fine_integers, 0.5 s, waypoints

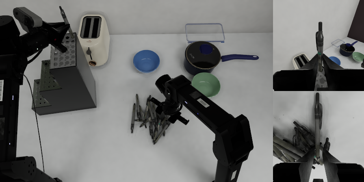R 291 -109 34, -18 12 -98, -62 -79 1, 18. L 479 226 398, 75 -62 -24, -63 -77 1, 10. Camera 0 0 902, 44 1 -90, 0 -100 -1
29064,-10916,3442,-28994,10059,3182,1836,47946,22579,39809,20622,-7300,16134,957

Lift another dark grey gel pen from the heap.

28889,-10524,3279,-28882,10003,3215,0,47505,22457,39796,20592,-7293,16162,0
